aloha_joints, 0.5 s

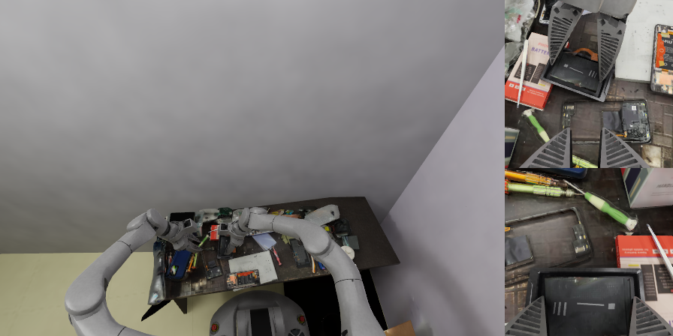R joints 22 -4 -117 -63 68 -35 31, 573 146 37, 12 38 -92, 99 -7 10, 84. L joints -46 69 131 -97 -46 24 -56, 523 271 137, 11 -41 -91, -97 -26 0, 29. Camera -53 56 1289, 67 -5 -74, -7 -100 0
[-0.803, 1.205, 2.284, -1.688, -0.796, 0.412, -0.971, 0.24, 0.380, -0.062, -2.040, -1.095, 1.189, -0.613, 0.533, 0.70]

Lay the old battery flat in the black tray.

[-0.803, 1.205, 2.284, -1.688, -0.796, 0.412, -0.971, 0.25, 0.380, -0.063, -2.045, -1.095, 1.187, -0.607, 0.534, 0.80]
